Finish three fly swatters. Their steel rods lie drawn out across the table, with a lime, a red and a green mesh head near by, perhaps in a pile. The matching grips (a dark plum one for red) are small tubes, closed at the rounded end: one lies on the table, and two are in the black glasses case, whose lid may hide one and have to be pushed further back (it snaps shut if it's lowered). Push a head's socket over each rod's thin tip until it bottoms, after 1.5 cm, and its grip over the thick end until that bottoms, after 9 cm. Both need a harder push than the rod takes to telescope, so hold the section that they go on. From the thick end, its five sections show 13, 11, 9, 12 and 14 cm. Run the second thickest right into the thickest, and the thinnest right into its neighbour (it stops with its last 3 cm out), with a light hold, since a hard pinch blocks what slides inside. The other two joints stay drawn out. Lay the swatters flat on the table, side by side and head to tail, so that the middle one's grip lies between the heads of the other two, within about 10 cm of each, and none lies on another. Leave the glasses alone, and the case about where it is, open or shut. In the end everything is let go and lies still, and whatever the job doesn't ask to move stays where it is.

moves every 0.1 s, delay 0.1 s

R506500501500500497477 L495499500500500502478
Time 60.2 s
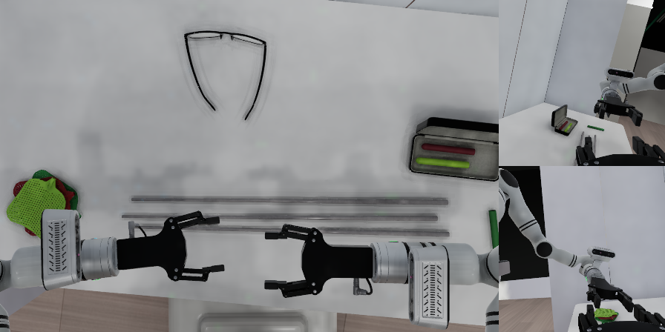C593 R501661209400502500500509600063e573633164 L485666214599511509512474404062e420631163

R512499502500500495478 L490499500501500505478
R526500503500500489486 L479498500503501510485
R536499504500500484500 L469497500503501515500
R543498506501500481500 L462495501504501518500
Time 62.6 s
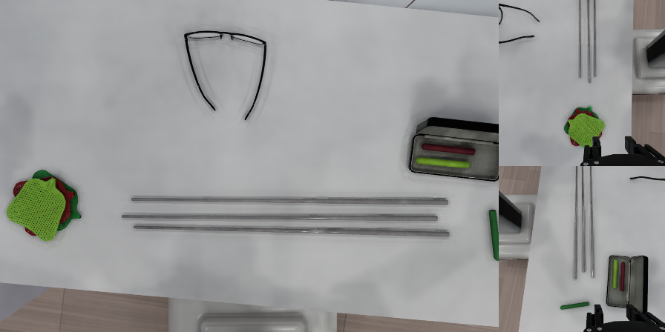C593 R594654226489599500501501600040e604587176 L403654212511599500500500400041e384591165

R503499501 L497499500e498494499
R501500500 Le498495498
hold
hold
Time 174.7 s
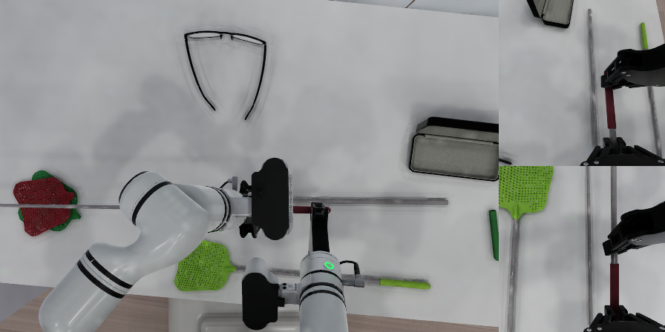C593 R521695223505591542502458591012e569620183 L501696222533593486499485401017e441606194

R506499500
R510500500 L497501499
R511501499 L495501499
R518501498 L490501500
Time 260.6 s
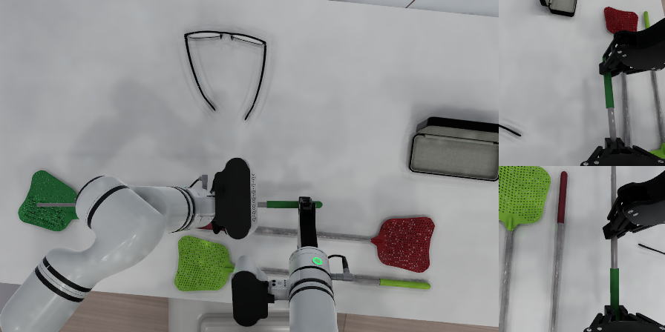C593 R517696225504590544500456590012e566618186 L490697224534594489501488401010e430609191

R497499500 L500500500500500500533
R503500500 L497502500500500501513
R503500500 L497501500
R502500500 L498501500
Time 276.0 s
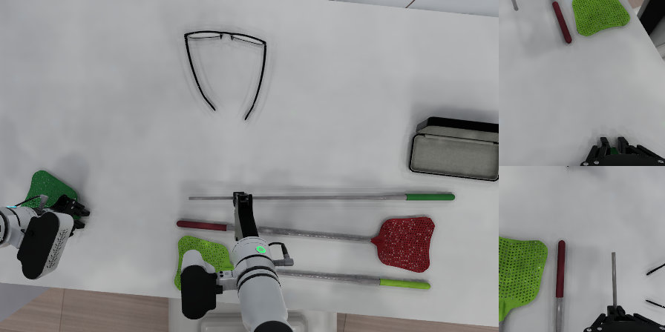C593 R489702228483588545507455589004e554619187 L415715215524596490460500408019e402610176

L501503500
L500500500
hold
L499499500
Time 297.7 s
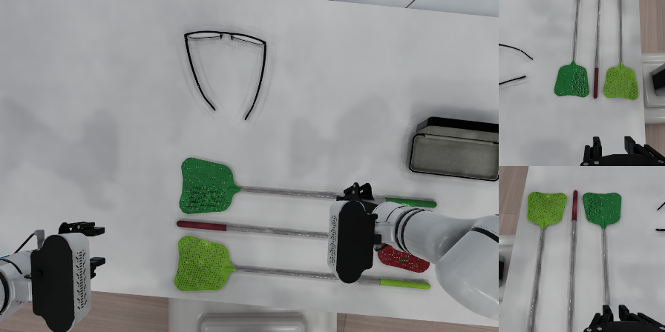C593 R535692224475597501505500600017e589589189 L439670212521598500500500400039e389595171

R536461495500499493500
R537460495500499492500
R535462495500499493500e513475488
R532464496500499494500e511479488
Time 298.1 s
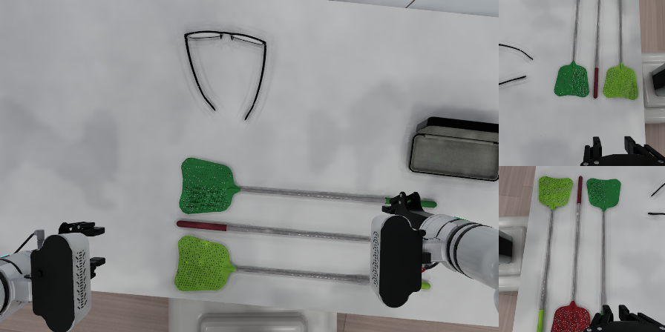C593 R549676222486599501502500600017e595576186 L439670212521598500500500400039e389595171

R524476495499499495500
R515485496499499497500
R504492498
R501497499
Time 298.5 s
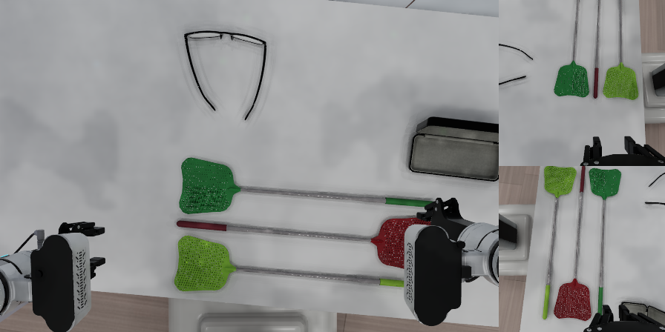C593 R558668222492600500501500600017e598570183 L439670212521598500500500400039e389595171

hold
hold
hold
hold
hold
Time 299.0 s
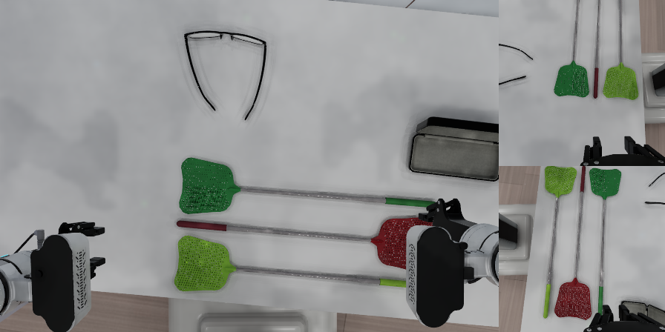C593 R558667221492600500501500600017e598570183 L439670212521598500500500400039e389595171

hold
hold
hold
hold
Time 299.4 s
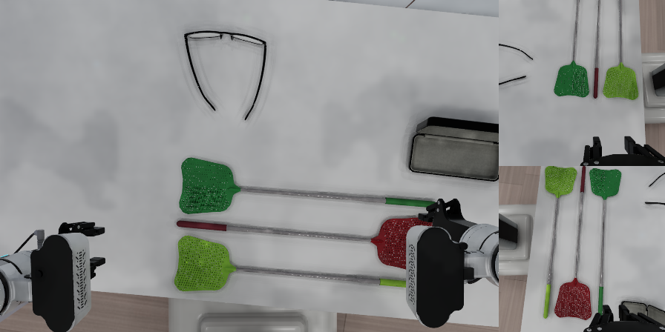C593 R558667221491600500501500600017e598570183 L439670212521598500500500400039e389595171

hold
hold
hold
hold
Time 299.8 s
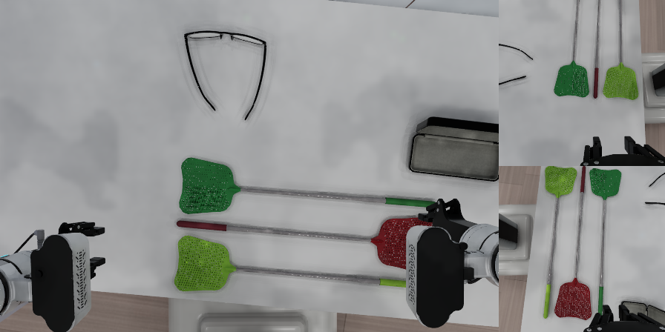C593 R558667221491600500501500600017e598570183 L439670212521598500500500400039e389595171

hold
hold
hold
hold
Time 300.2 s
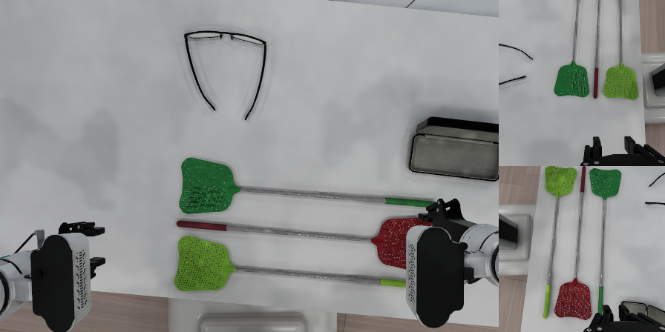C593 R558667221491600500501500600017e598570183 L439670212521598500500500400039e389595171

done
